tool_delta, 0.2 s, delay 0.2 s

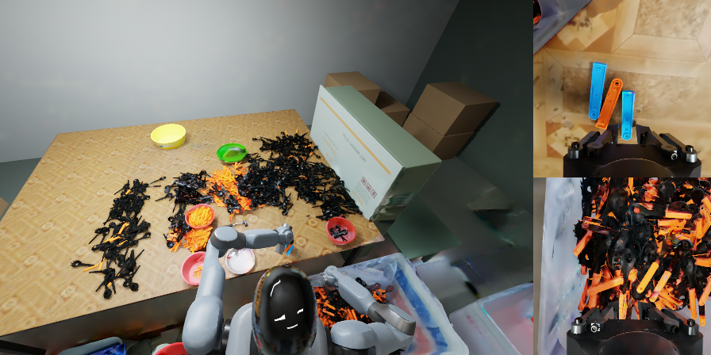R 416 1468 449, 10 99 2, 27 -1 -96, 24. L 176 1298 707, 18 90 40, -91 0 42, 23. Camera 1310, 2 71 70, 100 -3 0

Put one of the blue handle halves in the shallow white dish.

R505501445500500500501 L499500495500500500477
